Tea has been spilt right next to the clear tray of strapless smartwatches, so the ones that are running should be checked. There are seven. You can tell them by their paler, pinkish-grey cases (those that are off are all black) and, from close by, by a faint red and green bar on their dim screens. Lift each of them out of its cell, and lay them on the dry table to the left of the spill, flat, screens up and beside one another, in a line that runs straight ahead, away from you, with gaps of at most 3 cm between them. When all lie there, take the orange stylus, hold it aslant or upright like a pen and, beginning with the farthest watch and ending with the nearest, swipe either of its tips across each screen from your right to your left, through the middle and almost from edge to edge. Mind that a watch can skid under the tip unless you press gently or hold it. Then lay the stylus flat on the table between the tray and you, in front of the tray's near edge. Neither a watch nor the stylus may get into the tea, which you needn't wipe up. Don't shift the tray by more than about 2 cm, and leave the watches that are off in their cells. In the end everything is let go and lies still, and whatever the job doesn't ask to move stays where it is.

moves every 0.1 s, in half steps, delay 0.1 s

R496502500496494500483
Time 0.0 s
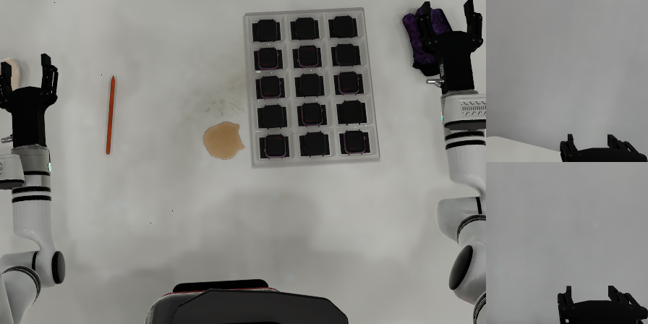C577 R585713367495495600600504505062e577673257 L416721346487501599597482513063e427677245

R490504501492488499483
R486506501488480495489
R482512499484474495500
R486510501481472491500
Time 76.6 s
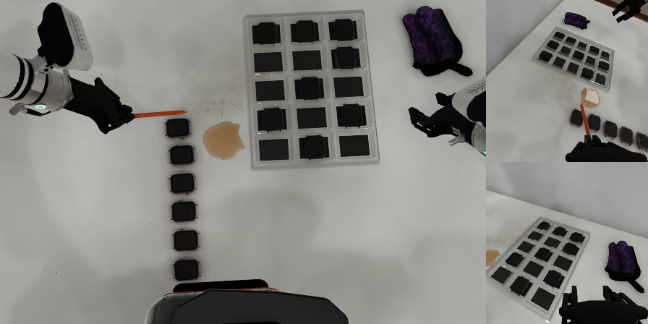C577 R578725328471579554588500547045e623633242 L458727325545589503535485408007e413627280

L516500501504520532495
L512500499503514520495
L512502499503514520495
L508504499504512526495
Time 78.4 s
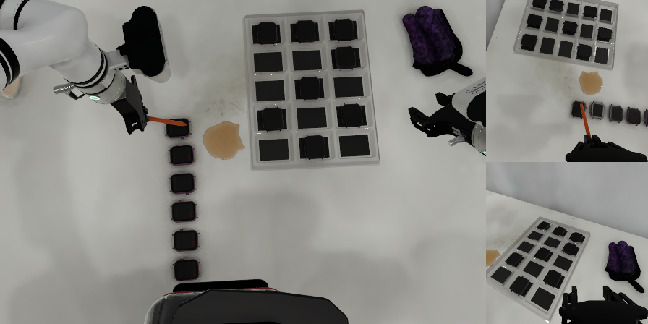C577 R578725328471579554588500547045e623633242 L462728326511599502519500402007e427619286

L496522496
L492522499
L488514499e483528493
L488508499e477526492
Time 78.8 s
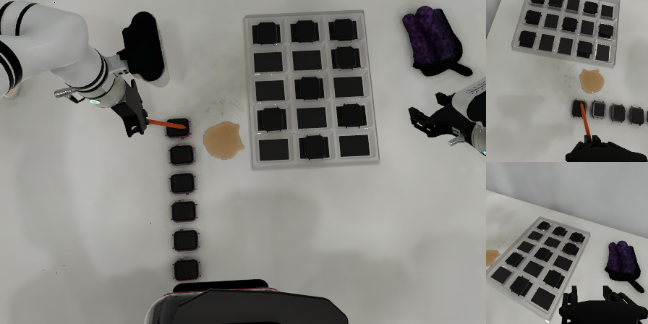C577 R578725328471579554588500547045e623633242 L462731325512599502519500402007e427622286

L474508494
L472506494
L470502498
L470502498
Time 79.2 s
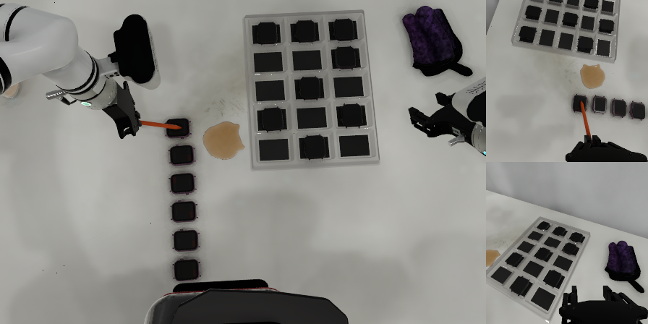C577 R578725328471579554588500547045e623633242 L459732325511599502519500402007e423625285

L472502498e473520488
L474502498e473524486
L469508492
L480506495
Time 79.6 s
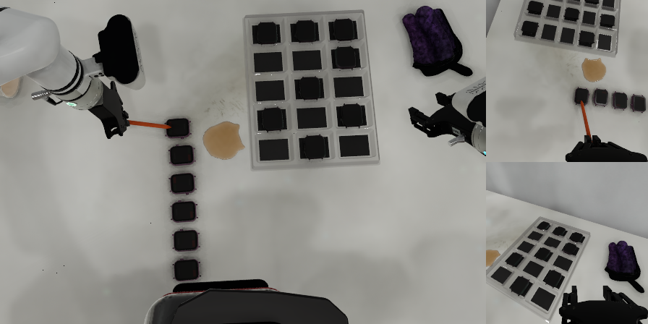C577 R578725328471579554588500547045e623633242 L453733325511599502519500402007e418627282

L492492501
L496482500
L519482483500502504500
L536486469499502508500e502488502
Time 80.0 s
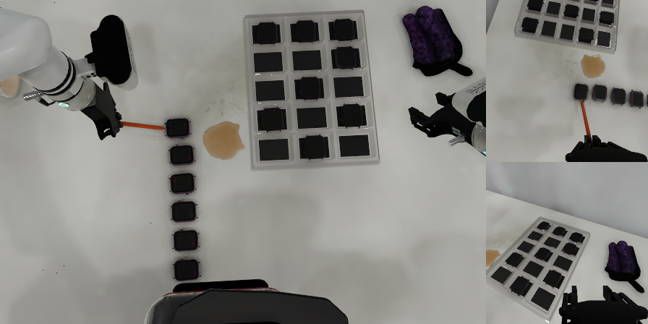C577 R578725328471579554588500547045e623633242 L452731323510599501520499402007e417626282

L540490471499506508500e506494504
L517496485500504504500
L517500483500504502500
L515500485500502504500
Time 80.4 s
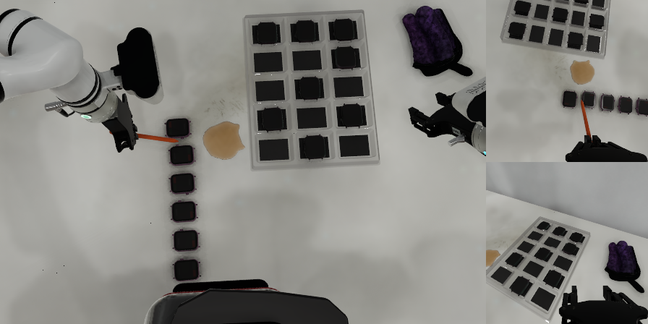C577 R578725328471579554588500547045e623633242 L458730318506600500518499402007e418625283

L519500485500502504500
L517500491
L513500491500502502500e506512502
L511500491500502504500e504514500
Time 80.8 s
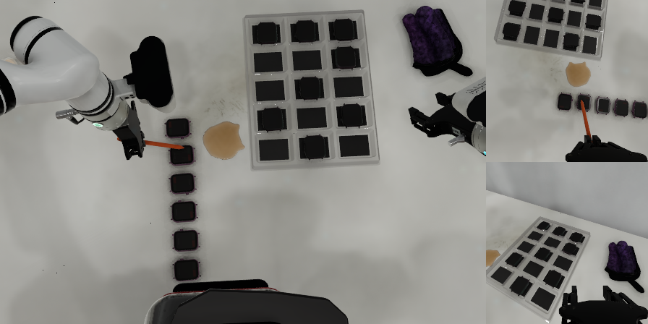C577 R578725328471579554588500547045e623633242 L461729316504600501517500402007e420624283

L509504485
L511504487498502502500
L509502491
L506500496
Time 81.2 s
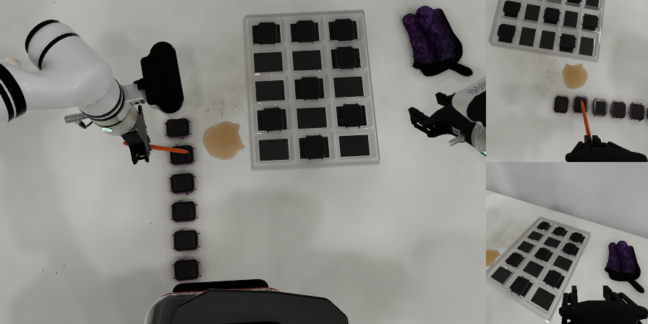C577 R578725328471579554588500547045e623633242 L464730314502600500517500401007e420625283

hold
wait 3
L496510498
L496518498
L494514498
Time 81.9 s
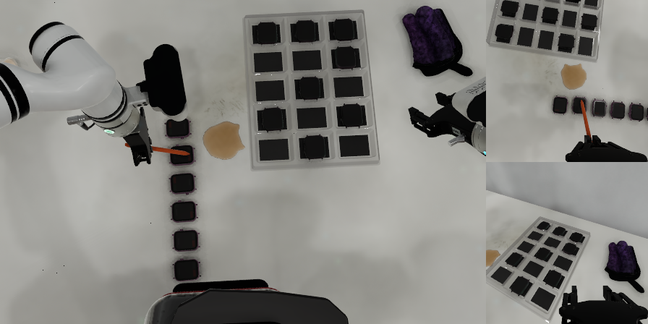C577 R578725328471579554588500547045e623633242 L464731313502600500516500401007e421626284

L492506499
L484504499
L476502498
L470502498
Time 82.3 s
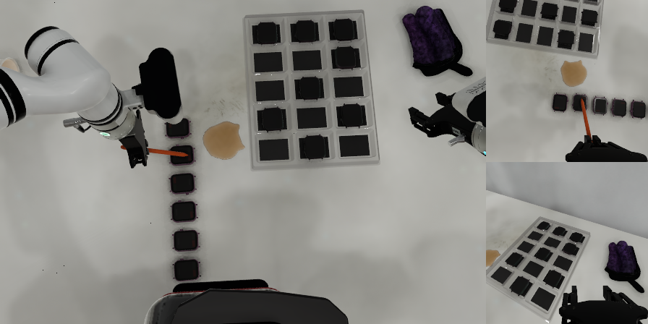C577 R578725328471579554588500547045e623633242 L461732313502600500516499401007e419627283

L470502500e473508486
L472502500e475508488
L472504496
L478502497
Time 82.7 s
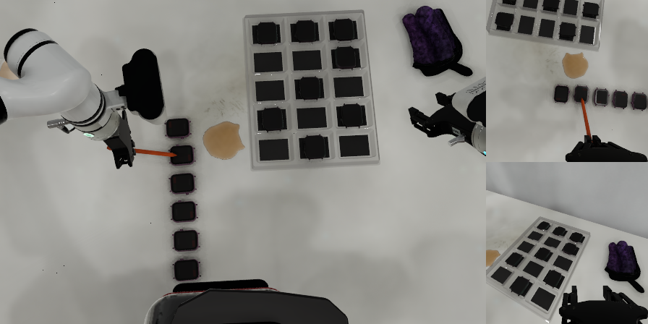C577 R578725328471579554588500547045e623633242 L456732313502600500516500401007e415628281

L484502499
L492492501
L498484500
L521484479500502502500
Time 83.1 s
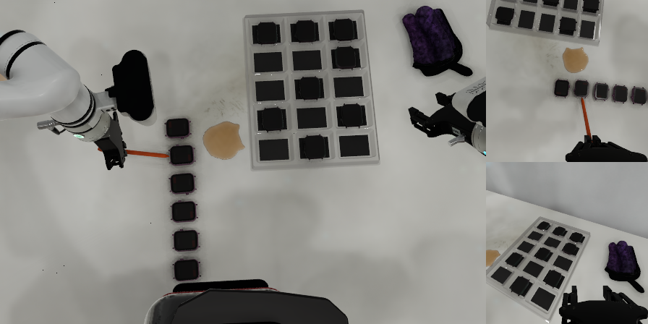C577 R578725328471579554588500547045e623633242 L453732312502600500516499401007e414627280

L541486459498504506500
L534492470500506504500
L534498472500506506500
L539504457499504508500
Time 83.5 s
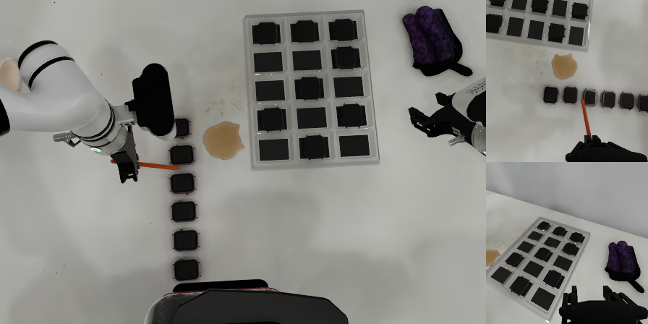C577 R578725328471579554588500547045e623633242 L459730306498600499515499401007e416624282

L538502465498506504500
L511508489
L496514500
L494510498e489520493
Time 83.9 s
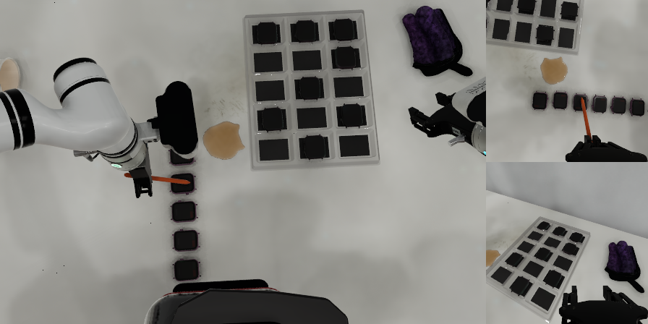C577 R578725328471579554588500547045e623633242 L464731301495600499513499401007e420625283

L492504499e487518493
L482504497
L476504496
L472502498
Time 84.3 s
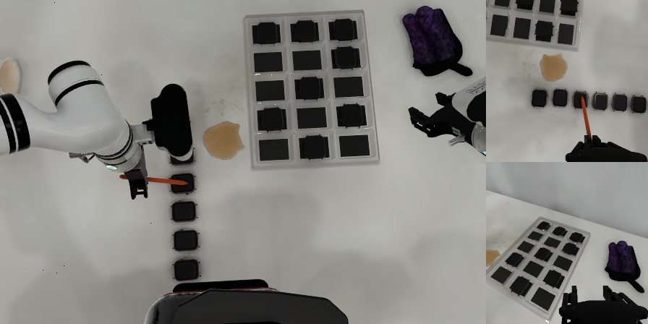C577 R578725328471579554588500547045e623633242 L462732301495600498513499401007e418627282

L470502500
L472504500
L474504500
L480502499
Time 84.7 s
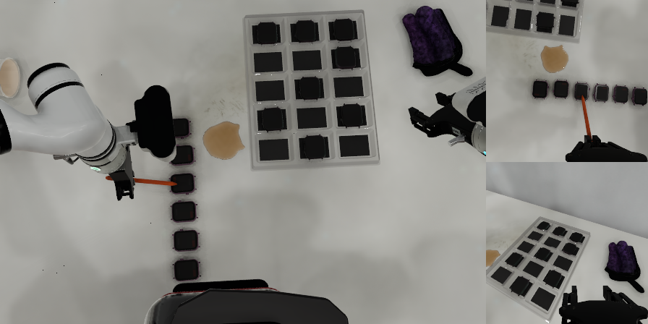C577 R578725328471579554588500547045e623633242 L456733300495600498513499401007e414627280

L484500499
L492492501
L496484500
L521484481500502504500
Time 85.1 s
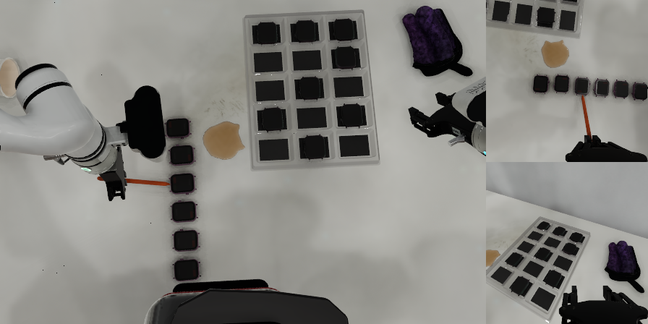C577 R578725328471579554588500547045e623633242 L454732300495600498513499401007e412626279

L541486459501504508500
L538492467500508504500e523508510
L536500469498508506500e529516512
L541506457499504508500
